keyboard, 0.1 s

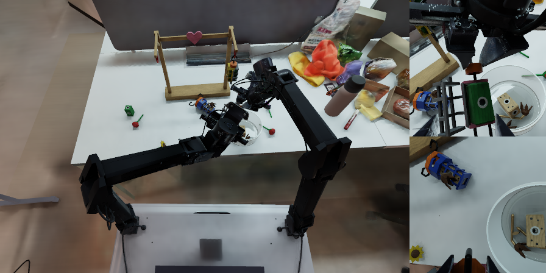R 129 673 514, -41 86 30, 86 48 -20, 25. L 81 627 417, 35 43 83, 84 24 -48, 45. Camera 865, -1 87 48, 100 1 0

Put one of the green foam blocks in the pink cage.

R> a2 r1 i2 q4 j1 x25 L> a11 r1 w1 k2 e1 l3 z4
